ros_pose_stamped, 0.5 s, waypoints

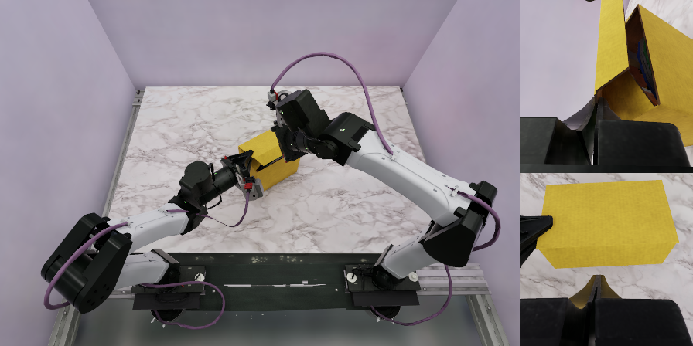R 293 -20 251, 59 34 -73, 50 -87 0, 0. L 308 68 201, 60 -80 -3, -41 -27 -87, 2. Camera -107 49 848, 48 -1 -88, -1 -100 0
right_pose: {position: {x: 0.2929, y: -0.0198, z: 0.2512}, orientation: {x: -0.899, y: -0.241, z: -0.352, w: 0.094}}
right_gripper: {position: 0.0000}
left_pose: {position: {x: 0.3083, y: 0.0676, z: 0.2011}, orientation: {x: -0.390, y: 0.604, z: -0.694, w: 0.047}}
left_gripper: {position: 0.0025}

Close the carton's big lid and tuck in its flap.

right_pose: {position: {x: 0.3045, y: -0.0079, z: 0.2214}, orientation: {x: -0.893, y: -0.258, z: -0.355, w: 0.101}}
left_pose: {position: {x: 0.3083, y: 0.0677, z: 0.2011}, orientation: {x: -0.390, y: 0.604, z: -0.693, w: 0.047}}
left_gripper: {position: 0.0000}
